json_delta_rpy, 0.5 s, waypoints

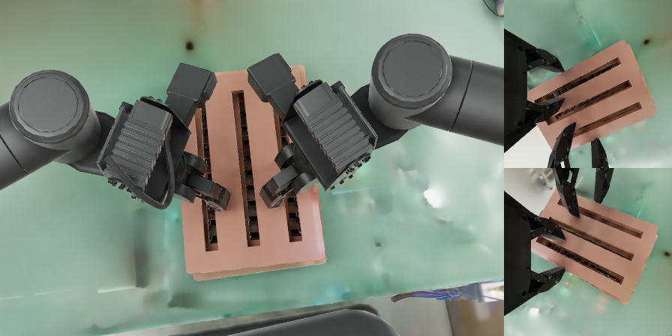R 322 -86 75, -2 13 -99, 41 -90 -13, 69. L 327 63 75, -3 -13 -99, -46 -88 13, 68. Camera 148 -20 873, 25 0 -97, -13 -99 -3

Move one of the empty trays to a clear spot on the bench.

{"right": {"position": {"x": -8.7, "y": 43.7, "z": 12.8}, "rotation": {"roll": 2.2, "pitch": -0.3, "yaw": 0.9}, "grip": 0.60}, "left": {"position": {"x": -10.6, "y": 12.5, "z": 13.8}, "rotation": {"roll": -2.0, "pitch": 0.6, "yaw": -0.4}, "grip": 0.60}}
